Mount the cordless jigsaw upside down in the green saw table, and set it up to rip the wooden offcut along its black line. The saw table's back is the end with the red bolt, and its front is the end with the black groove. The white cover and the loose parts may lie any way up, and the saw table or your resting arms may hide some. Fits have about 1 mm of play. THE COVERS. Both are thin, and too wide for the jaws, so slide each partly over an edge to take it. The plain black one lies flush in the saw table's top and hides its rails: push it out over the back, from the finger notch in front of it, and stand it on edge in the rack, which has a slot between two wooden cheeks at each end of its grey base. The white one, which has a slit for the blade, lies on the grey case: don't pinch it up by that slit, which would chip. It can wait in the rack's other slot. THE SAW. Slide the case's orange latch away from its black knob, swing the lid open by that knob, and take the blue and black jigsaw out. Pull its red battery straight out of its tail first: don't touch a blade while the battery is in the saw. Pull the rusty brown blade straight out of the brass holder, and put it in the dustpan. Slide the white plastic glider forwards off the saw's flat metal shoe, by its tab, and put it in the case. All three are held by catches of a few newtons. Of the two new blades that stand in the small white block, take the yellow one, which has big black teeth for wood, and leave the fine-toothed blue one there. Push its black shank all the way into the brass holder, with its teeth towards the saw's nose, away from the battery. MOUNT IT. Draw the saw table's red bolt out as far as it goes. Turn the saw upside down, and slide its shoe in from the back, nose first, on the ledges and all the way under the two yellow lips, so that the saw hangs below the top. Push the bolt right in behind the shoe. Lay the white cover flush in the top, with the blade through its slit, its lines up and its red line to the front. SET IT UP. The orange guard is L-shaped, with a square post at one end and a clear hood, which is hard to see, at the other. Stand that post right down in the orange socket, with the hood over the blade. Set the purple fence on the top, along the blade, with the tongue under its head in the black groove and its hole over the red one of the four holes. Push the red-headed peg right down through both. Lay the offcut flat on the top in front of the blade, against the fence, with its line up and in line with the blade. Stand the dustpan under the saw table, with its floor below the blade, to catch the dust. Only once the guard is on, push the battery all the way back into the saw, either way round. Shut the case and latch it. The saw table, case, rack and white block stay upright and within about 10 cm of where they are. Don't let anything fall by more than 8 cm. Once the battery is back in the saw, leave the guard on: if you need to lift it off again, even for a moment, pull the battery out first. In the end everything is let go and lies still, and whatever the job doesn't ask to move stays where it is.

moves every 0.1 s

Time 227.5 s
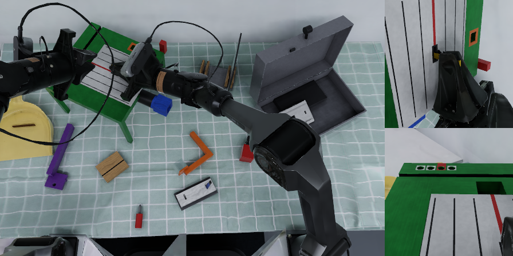C567 R453667359411526536538502593002 L449645350542564565528423557020

R502519499497501498499
R502519499497501498499
R502519499497501497499
R501512499498500498499
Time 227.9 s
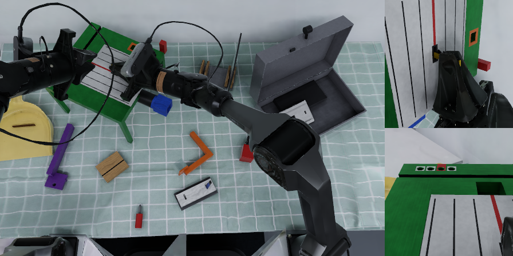C567 R453667359410526536538502592002 L449645350542564565528423557020

R501505499499500500499
R500498499499500501499
R499493498500499502499
R499493498
R499494498
R499494498
R499494498
R499494498
R499495498
R499495499
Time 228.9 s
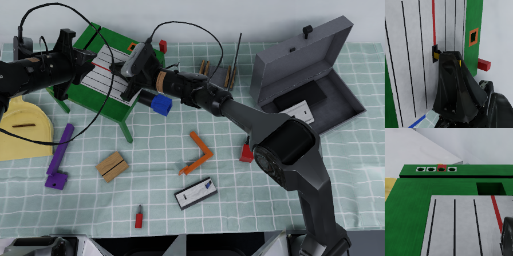C567 R452667359410526536538502592002 L449645350542564565528423557020

R499495499
R499496499
R499496499
R499496499
R499496499
R499496499
R500497500
R500497500
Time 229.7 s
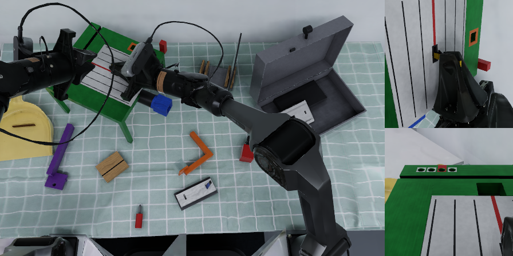C567 R453667359410525536538503593002 L449645350542564565528423557020

R500497500
R500498500
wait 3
R500505500500501499499
R501512500499501498499
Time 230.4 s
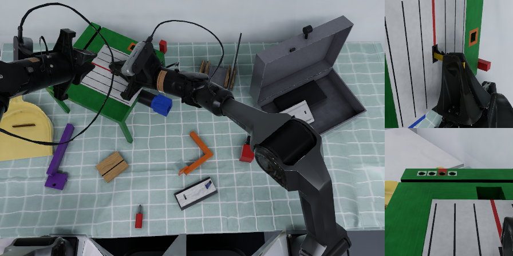C567 R453666359410524536538502593002 L449645350542564565528423557020

R502519501498501496499
R503525501497501495499
R503530501496502494499
R504534501496502493499
R505539501495502492499
R505543501494502491499
R505543501495502491499
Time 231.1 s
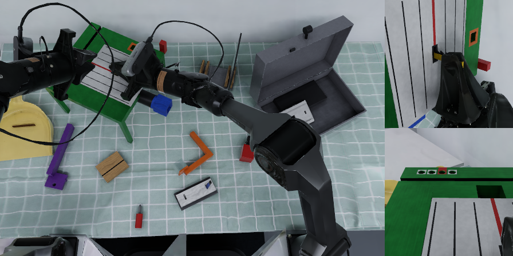C567 R453667359410525536538503593002 L449645350542564565528423557020

R505540501495502492499
R505536501496502493499
R505536501496502493499
R504530501496502494499
R503524501497502495499
R503517501498502496499
R502513501498501497499
R501508501499501498499
R501504501499501499499
R500499501500501500499
R499495501501501501499
R500495501
R500496501
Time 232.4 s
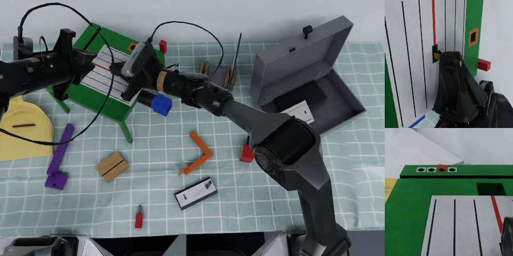C567 R453667359410525536538503593002 L449645350542564565528423557020

R500497500
R500497500
R499496500
R500497501
